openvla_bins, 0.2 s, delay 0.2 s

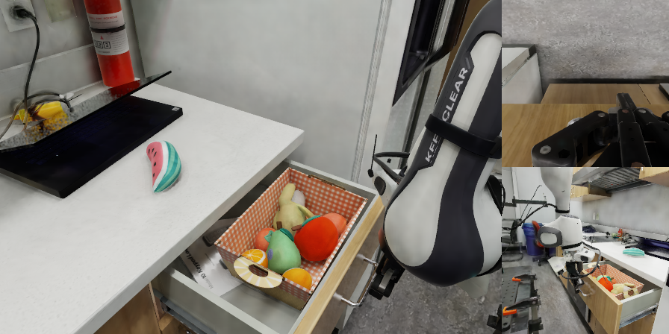R 211 206 612, -10 78 62, -56 47 -68, 0. Camera 610, 0 -82 -58

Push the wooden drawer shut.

100 118 143 134 123 135 0
